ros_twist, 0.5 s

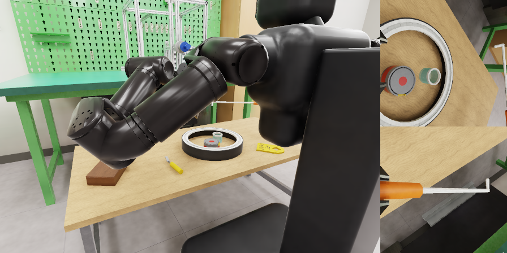R 486 -424 -130, 78 38 -49, 62 -53 58, 22. L 364 138 -104, 48 -62 -62, -79 -61 0, 43. Camera -348 493 120, 85 -42 -33, -44 -90 0

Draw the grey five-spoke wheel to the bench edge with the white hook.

right_twist: {linear: {x: 0.076, y: 0.041, z: -0.231}, angular: {x: 0.74, y: 0.80, z: 0.19}}
right_gripper: {position: 0.008}
left_twist: {linear: {x: 0.000, y: 0.000, z: 0.000}, angular: {x: 0.00, y: 0.00, z: 0.00}}
left_gripper: {position: 0.042}
